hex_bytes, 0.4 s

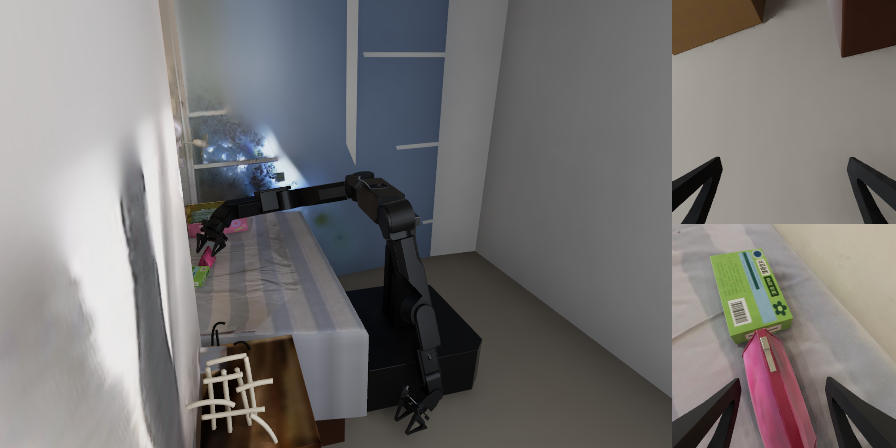R -528 736 1551, -29 65 -71, -95 -10 30, 66. L 251 1288 1202, -71 58 -40, -25 32 91, 99. Base. Camera 796, 0 37 93, 100 0 0

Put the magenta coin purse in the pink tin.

7F780183C7FC7F780956580080080080080080001E800800800
